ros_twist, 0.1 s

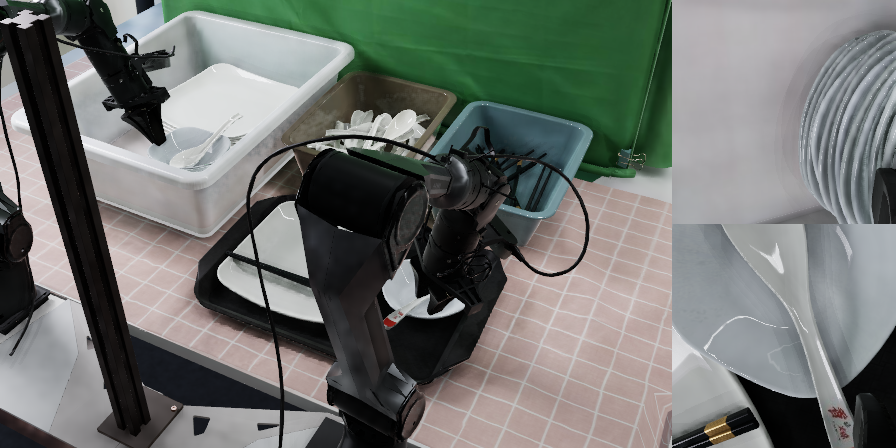R 220 -273 85, 10 21 -97, -51 -83 -24, 24. L 328 273 120, 12 -38 -92, -4 -93 38, 3. Camera -494 -523 802, 69 38 -62, 48 -88 -1

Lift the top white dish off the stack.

right_twist: {linear: {x: -0.010, y: -0.052, z: 0.008}, angular: {x: 0.33, y: -0.28, z: -0.65}}
right_gripper: {position: 0.024}
left_twist: {linear: {x: 0.000, y: 0.000, z: 0.000}, angular: {x: 0.00, y: 0.00, z: 0.00}}
left_gripper: {position: 0.000}
